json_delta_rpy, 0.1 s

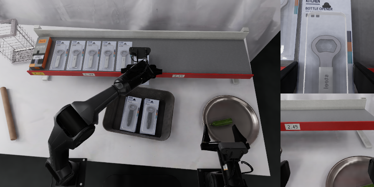R 184 -282 179, 98 7 -20, 7 -100 1, 98. L 419 30 163, 52 5 -86, 5 -100 -3, 68. Camera 1 -5 881, 40 4 -92, 7 -100 -1

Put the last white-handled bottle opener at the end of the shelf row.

{"left": {"position": {"x": 1.2, "y": -0.1, "z": -0.7}, "grip": 0.62}}
